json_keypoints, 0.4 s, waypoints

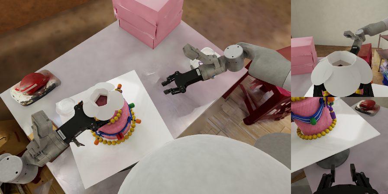R 378 -199 225, 22 88 -41, 93 -32 -18, 33. L 354 50 373, 27 -96 -4, -96 -28 0, 60. Camera 108 37 897, 37 -19 -91, -47 -89 0
{"right": {"points": [351.5, -305.3, 274.1, 353.9, -190.9, 229.4, 402.9, -207.8, 219.7]}, "left": {"points": [320.8, 165.3, 377.7, 315.2, 39.0, 373.4, 392.4, 61.1, 373.6]}}

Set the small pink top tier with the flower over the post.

{"right": {"points": [359.0, -387.5, 251.1, 380.3, -288.2, 182.8, 417.2, -316.7, 170.1]}, "left": {"points": [320.3, 165.4, 359.6, 322.7, 41.3, 353.4, 385.0, 59.4, 353.3]}}
